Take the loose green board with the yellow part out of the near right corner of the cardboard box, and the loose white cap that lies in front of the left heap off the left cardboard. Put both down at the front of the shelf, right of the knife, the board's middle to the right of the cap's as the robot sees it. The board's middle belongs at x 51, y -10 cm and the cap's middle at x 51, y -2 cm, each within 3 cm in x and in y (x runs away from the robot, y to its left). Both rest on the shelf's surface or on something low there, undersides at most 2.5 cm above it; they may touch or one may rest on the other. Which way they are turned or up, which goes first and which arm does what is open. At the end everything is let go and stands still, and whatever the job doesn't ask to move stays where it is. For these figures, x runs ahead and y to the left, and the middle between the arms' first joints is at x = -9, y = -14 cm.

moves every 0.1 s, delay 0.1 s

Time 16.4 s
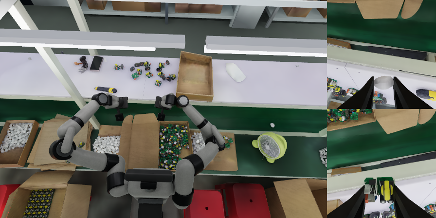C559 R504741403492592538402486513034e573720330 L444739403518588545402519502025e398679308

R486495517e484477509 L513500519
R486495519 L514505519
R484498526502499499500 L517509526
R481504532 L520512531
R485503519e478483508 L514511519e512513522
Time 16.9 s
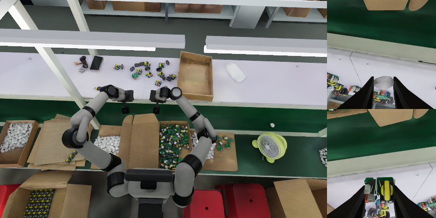C559 R496740414492592538401487510034e562713338 L451739415518588544402519501025e410676320

R486500518e480479506 L512514517e508518520
R490500521 L509516519
R490504522 L508517521
R489505515 L514515513
R490503512 L512511512e505520514
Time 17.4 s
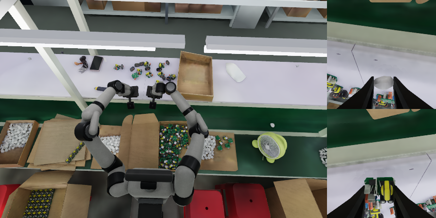C559 R489743425492592538401487510034e549709342 L458743427517588544402518501025e418682331

R495500508e488490501 L507508506e497521509
R496500507e490489501 L501511505
R497500507 L498511506
R497503507 L501507508
R496502506 L506507505e502513507
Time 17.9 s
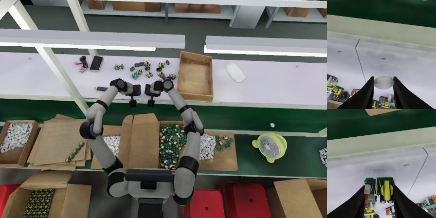C559 R487744429491592539401487509034e543706344 L461744431517588544402519501025e420688335

R497502506 L506509504e501515507
R497501506 L502510505
R497500506 L499509505
R498499503 L501507502
L502506500
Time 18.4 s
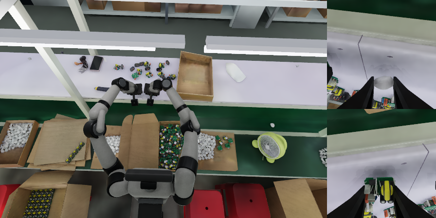C559 R485745431491592538401486510034e539706345 L462746433517588544402519501025e422691337

L501505499
L501505499
L501504499
L501504499
L501504499
L500503500
hold
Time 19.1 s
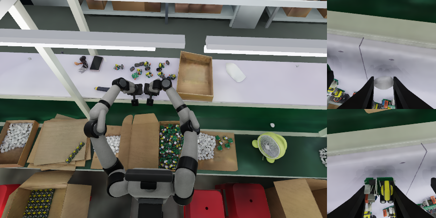C559 R485745431491592539401487509034e539706345 L463747433517589543402519501025e422692338

hold
hold
hold
R501502501 L500501500
R501503501 L500503500
R500504500 L500504500
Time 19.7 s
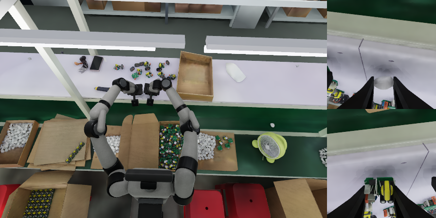C559 R486745432492592539401487509034e539706345 L463747433517589543402519501025e423692338

R499505499 L500505500
R499505499 L500505500
R498506500 L500505500e495507500
R500500500 L500500500
R500500500 L500500500
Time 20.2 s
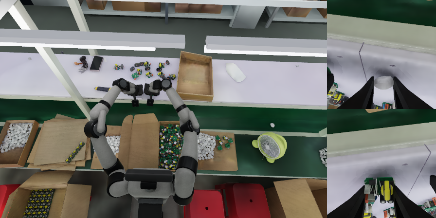C559 R485746432492592539401487509034e539706345 L463748433518589543402519501025e422693338

hold
R499502499 L498500500
R499501499500500500515 L498500500500500500517
R499501499500500500515 L498500500500500500517
R499501500500500500511 L499500500500500500512
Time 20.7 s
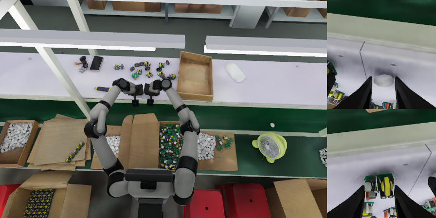C559 R486746432492592539401487509042e539707345 L464748433518589543402519501035e422694338

hold
hold
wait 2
R500491497 L500492497
R500482495 L500483495
R504469486 L496469485
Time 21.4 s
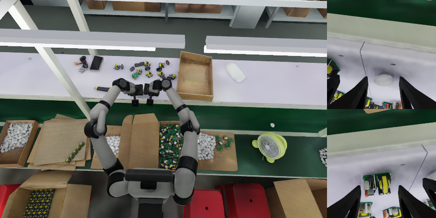C559 R485745431490592538401486509048e540706344 L463748433518589542402519501041e421693337

R509460479 L495456479
R513460476 L493452476
R517465477 L492454477
R513474485e514473487 L495466484
R509480494e503473489 L498472492e495495493
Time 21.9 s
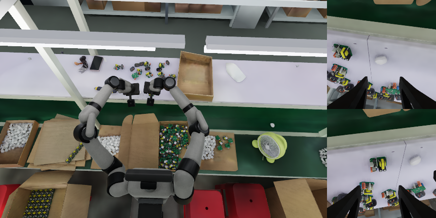C559 R487728420490592539401486508048e549699341 L459732422517589542402519500041e414685330

R504486500 L501484498e499500498
R501493500 L502491500
hold
R502502501 L501498500
R502502501 L501497500
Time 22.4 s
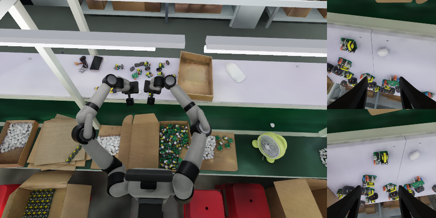C559 R488723419492591540401488508048e549692338 L459726421517589542402519501041e413684328

R502502501 L501498500
L500498500
hold
hold
hold
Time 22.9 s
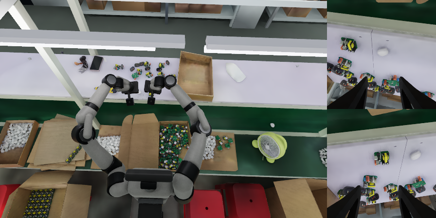C559 R488723419492592539401487509048e549692338 L459726421518589542402519501041e413684328

hold
hold
hold
hold
hold
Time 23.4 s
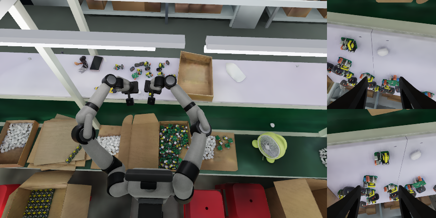C559 R488723419492592539401487509048e549692338 L459726421518589542402519501041e413684328

hold
hold
hold
hold
hold
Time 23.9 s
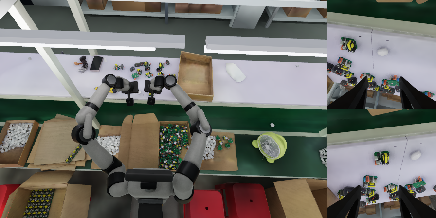C559 R488723419492592539401487509048e549692338 L459726421518589542402519501041e413684328

done
